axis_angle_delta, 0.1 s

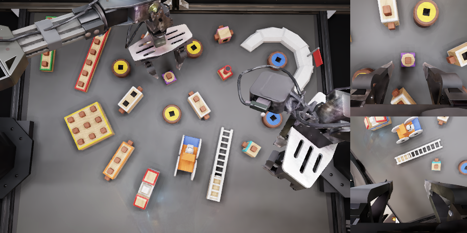R 2 -171 256, -20 28 -94, 76 -56 -32, 50. L 226 21 44, -25 -11 -96, -42 91 1, 55. Camera 3 0 712, 14 0 -99, 0 -100 0

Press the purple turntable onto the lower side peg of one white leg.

right position: 0.0 0.0 0.0; gripper: 5.0
left position: -0.1 -0.1 -0.4; rotation: -0.01 -0.82 0.57 0.5; gripper: 5.6
